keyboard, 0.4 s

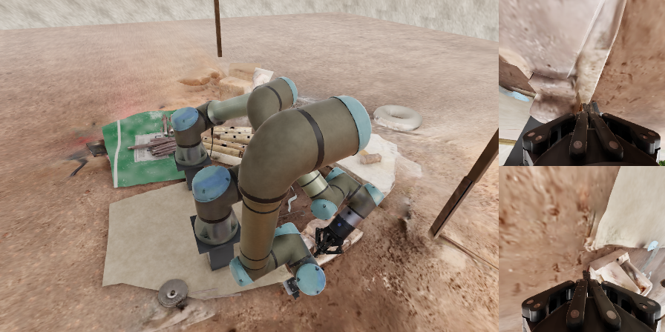R 220 886 521, 20 82 54, -47 -41 78, 0. L 251 849 570, -59 74 -32, 56 9 -82, 0. Camera 732, 0 60 80, 100 0 0

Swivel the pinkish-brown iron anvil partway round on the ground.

R> a3 f10 w5 i1 L> a3 r1 w5 x1
